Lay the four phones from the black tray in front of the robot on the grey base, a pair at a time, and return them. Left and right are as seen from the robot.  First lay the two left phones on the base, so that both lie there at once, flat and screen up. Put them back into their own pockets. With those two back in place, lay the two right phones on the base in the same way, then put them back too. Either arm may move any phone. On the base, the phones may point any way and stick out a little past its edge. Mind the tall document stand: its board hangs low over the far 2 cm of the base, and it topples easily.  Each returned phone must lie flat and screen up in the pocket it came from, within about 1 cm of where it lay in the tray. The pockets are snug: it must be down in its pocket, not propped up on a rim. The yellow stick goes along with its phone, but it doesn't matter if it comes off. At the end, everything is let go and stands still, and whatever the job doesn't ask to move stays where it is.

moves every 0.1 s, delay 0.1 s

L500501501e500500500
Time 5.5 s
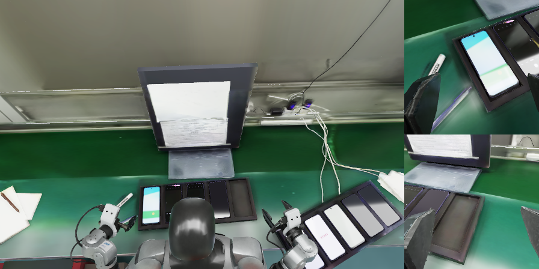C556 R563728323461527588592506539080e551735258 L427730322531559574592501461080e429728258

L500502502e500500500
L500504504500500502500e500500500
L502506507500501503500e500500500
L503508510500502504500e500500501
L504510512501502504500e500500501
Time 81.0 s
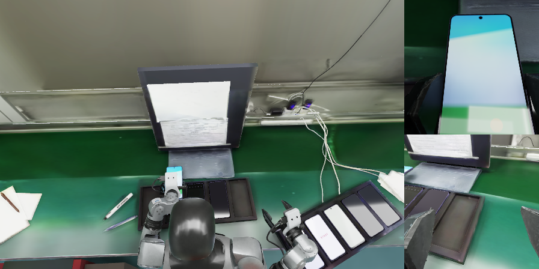C556 R563728323461527588592506539080e551735258 L466755361495564576600505503075e448744294

L487500488
L487500488501500499490
L487500488
L487500488502499499490
L487500488
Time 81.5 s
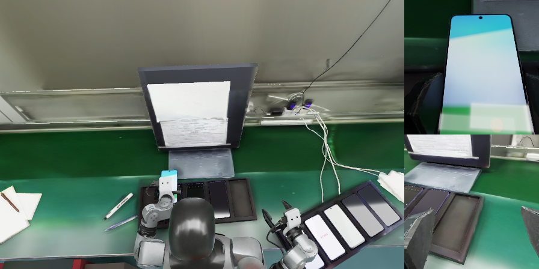C556 R563728323461527588592506539080e551735258 L461755356495564577600505503075e444743288

L485500489
L483498490
L484499489502499499490
L485499489
L484499489502498500490
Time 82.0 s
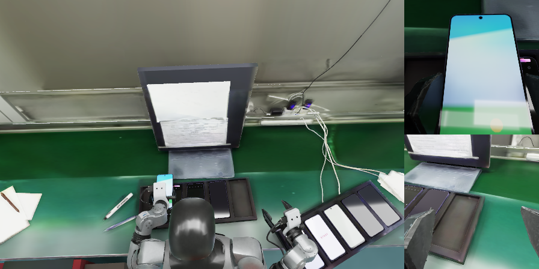C556 R563728323461527588592506539080e551735258 L456756351496563578600503502075e439742281

L483498490503498500490
L483499489502498500490
L484499491502498501490
L486499492502498500490e488489482
L486500492502498501490e488488482
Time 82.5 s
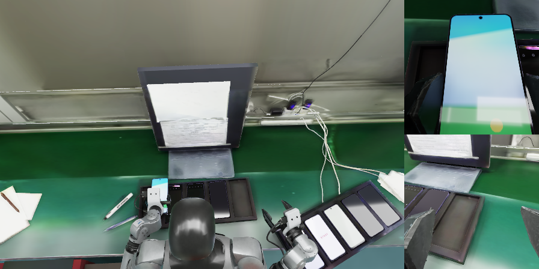C556 R563728323461527588592506539080e551735258 L451756346496562579600503503075e436740273

L487500493502498500490
L490500493
L489500494
L488499495502498501490
L489499495502498501490
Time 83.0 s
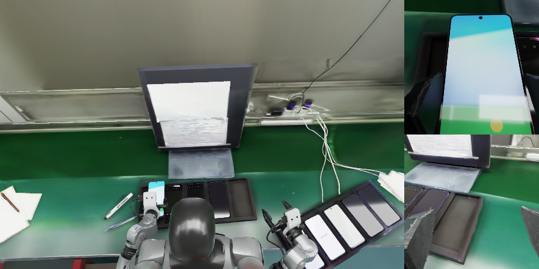C556 R563728323461527588592506539080e551735258 L447757344496561579600502503075e433736267

L489499494
L490498495e493490491
L491499496e492490493
L493500497
L495503495
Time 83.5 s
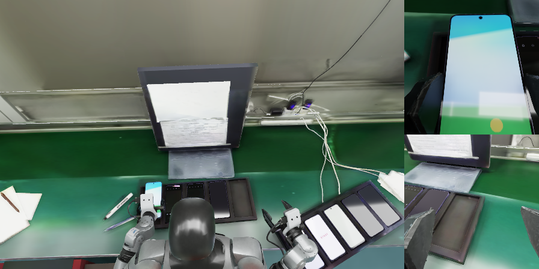C556 R563728323461527588592506539080e551735258 L445757342495559581600503504075e431734264

L494504495
L492504495
L492503495
L492503495
L492503496
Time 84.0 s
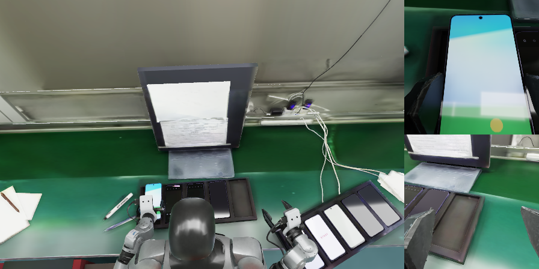C556 R563728323461527588592506539080e551735258 L444758341496559580600501504075e431732262

L492503496501498502490e494491493
L491503495e494490493
L493503495
L493503496
L493502496
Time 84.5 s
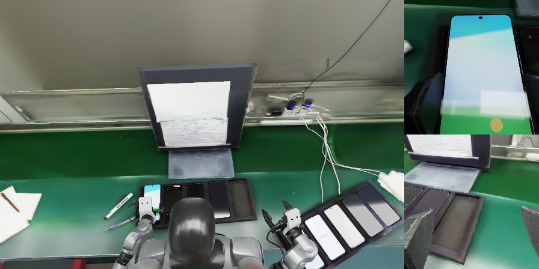C556 R563728323461527588592506539080e551735258 L443759340495558581600502505075e430730260

L493502496
L494501497
L494500498
L494500497
L495500498
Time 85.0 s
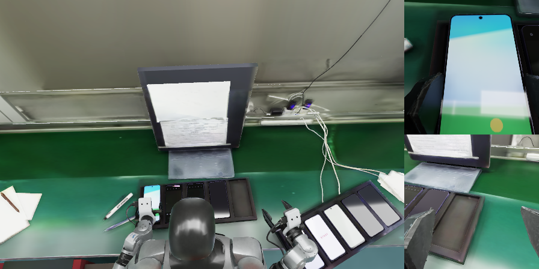C556 R563728323461527588592506539080e551735258 L443760339495559581600502505075e430730259

L497499499
hold
hold
hold
hold
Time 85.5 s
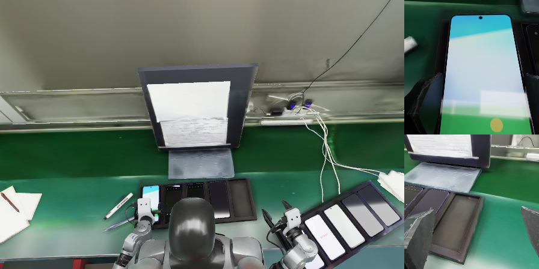C556 R563728323461527588592506539080e551735258 L442760339494559581600503506075e430730259

L500500500502500501490
L500500501503500501490
L501500501504500502490
L502502500504500502490
L501503499
L502503499
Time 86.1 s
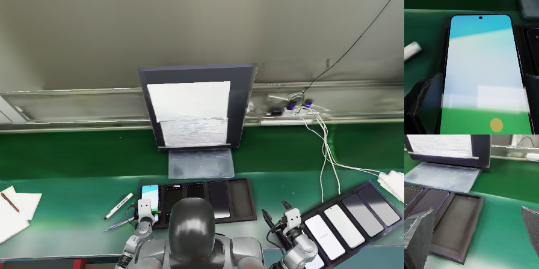C556 R563728323461527588592506539080e551735258 L441759339491554584600506506075e431730257

L502504500
L502506499500500499490e498497500
L501506499e498497499
L501506499501500499490
L500505499
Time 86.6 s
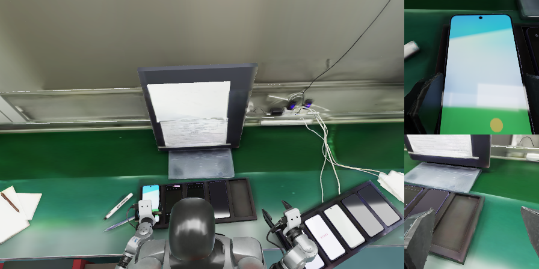C556 R563728323461527588592506539080e551735258 L442760339491553584600506506075e431729257

L501505499
L502505499
L502505499
L502505498
L502505497
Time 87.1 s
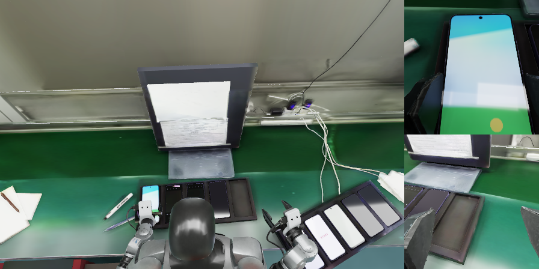C556 R563728323461527588592506539080e551735258 L441761339491552585600506507075e431729257

L502504497499501499490
L501505497497501499490e496497502
L501506498496500499490
L501507498495500499490
L502508498495500499490
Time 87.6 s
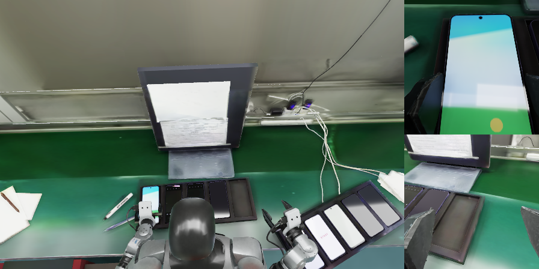C556 R563728323461527588592506539080e551735258 L441762339492554584600506506075e430729257

L502507498495500499490
L502504498497500499490
L502503498
L502502499
L502502499
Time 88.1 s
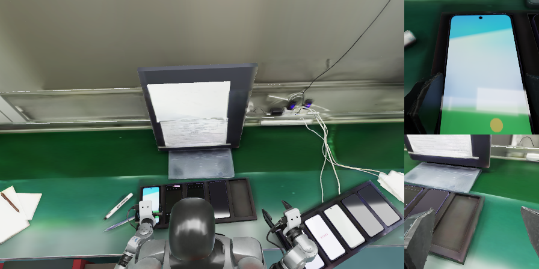C556 R563728323461527588592506539080e551735258 L441763339491556582600506506075e430729258

L501502499
L501502499
L501502499
L501502499
L501502499
L501502499
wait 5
L501501499499500499514
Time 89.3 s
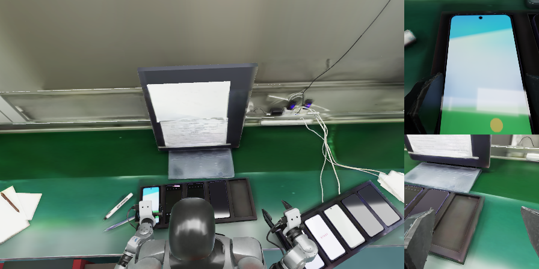C556 R563728323461527588592506539080e551735258 L441764339491557582600506506075e430729258

L501501499499500499505
hold
hold
hold
hold
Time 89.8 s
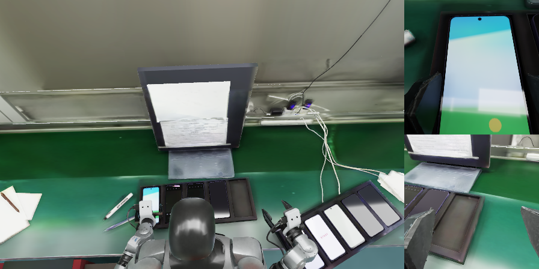C556 R563728323461527588592506539080e551735258 L442764339492557582600506506078e430729258

L500498500501500500500
L500496501
L499490503504500501500
L499485504505500501500
L498481508505499501500
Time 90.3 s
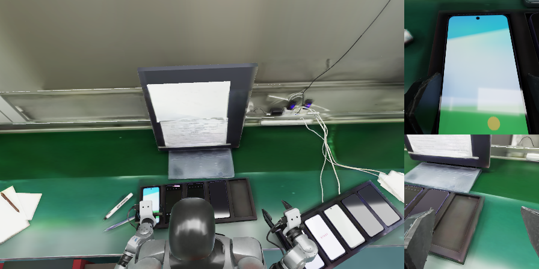C556 R563728323461527588592506539080e551735258 L442763338493557582600505505079e430729258

L496479512505499501500
L495480513503499501500
L495485510503498501500
L492486510505498501500
L489485511507498501500e493493503
